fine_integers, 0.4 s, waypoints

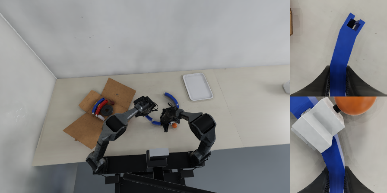R 246 -121 29, 1 18 -98, -100 5 0, 18. L 323 2 58, 12 8 -99, 47 -88 -1, 18. Camera -99 27 1070, 49 -3 -87, -7 -100 0
24611,-12125,2864,-20698,21769,1843,1796,32259,237,5826,-29973,-7439,-2047,1782

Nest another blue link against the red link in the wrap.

24505,-12285,2772,-20856,21689,1913,16,32390,-73,6698,-30220,-7312,-2071,0
